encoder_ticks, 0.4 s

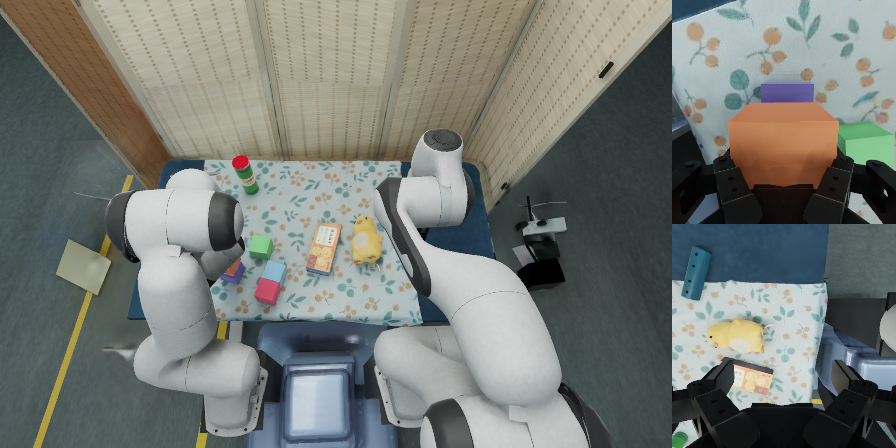R joints -1 -41 1 -153 -1 112 45, 329 -256 505, -1 -3 -100, -100 -1 1, 85. L joints -10 25 11 -152 -48 174 -69, 377 325 162, 1 1 -100, 95 -32 1, 61. Camera -92 -26 1340, 45 -3 -89, -4 -100 1
2038,1585,2060,308,2035,3319,2558,85,1933,2327,2173,322,1499,4032,1263,61

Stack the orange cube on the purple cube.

2038,1585,2060,308,2035,3319,2558,85,2014,2400,2114,381,1477,4056,1311,21
